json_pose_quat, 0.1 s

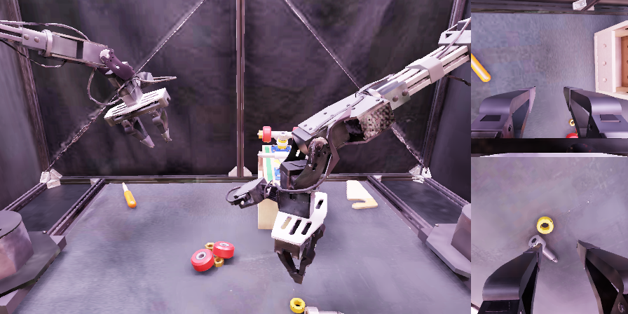R -65 -79 70, 3 -1 -100, 86 -51 3, 36. L 245 202 196, 32 -38 -87, -15 -92 35, 35. Camera -467 43 409, 94 -4 -34, -4 -100 0
{"right": {"position": [-0.065, -0.079, 0.070], "rotation": [0.011, 0.868, 0.497, 0.010], "gripper": 0.036}, "left": {"position": [0.245, 0.202, 0.196], "rotation": [0.190, 0.965, -0.044, 0.174], "gripper": 0.035}}

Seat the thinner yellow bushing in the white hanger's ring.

{"right": {"position": [-0.080, -0.077, 0.047], "rotation": [0.003, 0.876, 0.482, 0.005]}, "left": {"rotation": [0.190, 0.965, -0.044, 0.175], "gripper": 0.034}}
